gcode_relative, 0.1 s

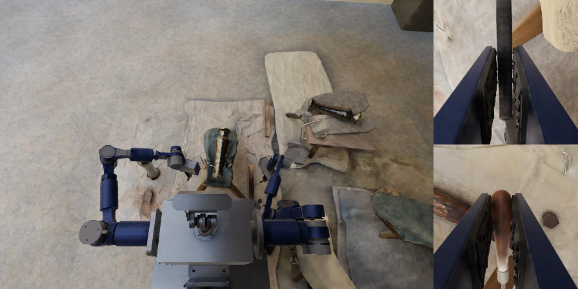R 400 -337 146, 0 -2 -100, -90 -43 1, 11. L 375 130 295, 0 -9 -100, -31 -95 8, 9. Camera -120 -44 1502, 50 1 -87, 0 -100 -1

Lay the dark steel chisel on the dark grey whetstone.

T1 G91 G1 X2.9 Y0.7 Z5.0 A-0.2 B-0.2 C-0.3 S0.0
T2 G91 G1 X-0.8 Y4.4 Z0.6 A0.0 B0.0 C0.0 S0.0
